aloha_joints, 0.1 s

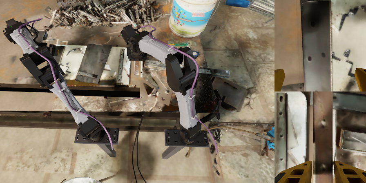R joints 37 121 101 -50 15 34, 415 36 78, 43 0 -90, 0 -100 0, 25. L joints 43 134 127 -66 16 40, 415 537 95, 40 -2 -92, 0 -100 3, 92. Camera -197 25 803, 48 0 -88, 3 -100 1
[0.742, 2.338, 2.219, -1.157, 0.288, 0.694, 0.99, 0.638, 2.105, 1.757, -0.867, 0.260, 0.591, 0.27]

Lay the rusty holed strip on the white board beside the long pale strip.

[0.742, 2.338, 2.219, -1.157, 0.288, 0.694, 1.00, 0.695, 2.195, 1.826, -0.857, 0.276, 0.663, 0.00]
